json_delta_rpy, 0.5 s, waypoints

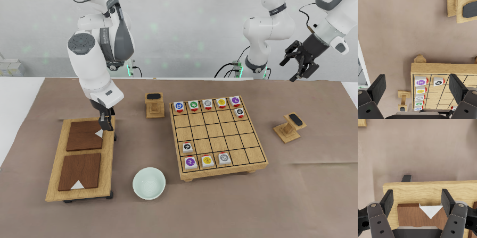R 554 -295 166, 1 1 -100, 100 8 1, 70. L 374 376 254, 6 -42 -90, 99 17 -1, 87. Camera 1052 -54 873, -59 1 -81, 0 100 2

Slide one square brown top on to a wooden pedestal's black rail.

{"right": {"position": {"x": 23.7, "y": -13.9, "z": -4.1}, "rotation": {"roll": -0.6, "pitch": 0.7, "yaw": 1.6}}, "left": {"position": {"x": -0.1, "y": -0.1, "z": -0.1}, "rotation": {"roll": -0.1, "pitch": 0.0, "yaw": 0.0}, "grip": 1.00}}
